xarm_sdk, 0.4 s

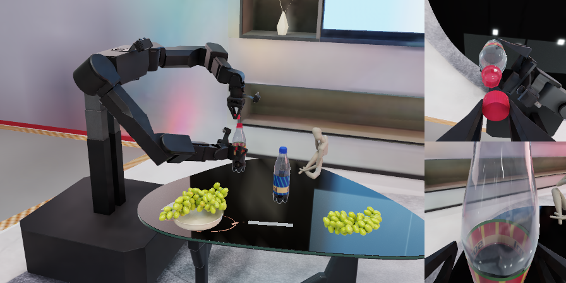R 401 297 113, 43 89 -14, 90 -43 0, 89. L 390 289 269, -1 -1 -100, 8 -100 1, 28. Camera 996 -1664 893, -32 88 -34, 94 35 0
right.set_servo_cartesian([401.3, 296.8, 113.2, -178.5, -82.0, 62.9])
right.set_gripper_position(758)
left.set_servo_cartesian([390.4, 288.6, 269.0, 179.5, 0.6, 4.7])
left.set_gripper_position(241)

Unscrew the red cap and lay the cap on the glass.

right.set_servo_cartesian([383.2, 250.1, 119.2, -178.7, -81.7, 62.6])
right.set_gripper_position(766)
left.set_servo_cartesian([343.4, 278.0, 270.5, 179.7, 0.1, -21.6])
left.set_gripper_position(152)
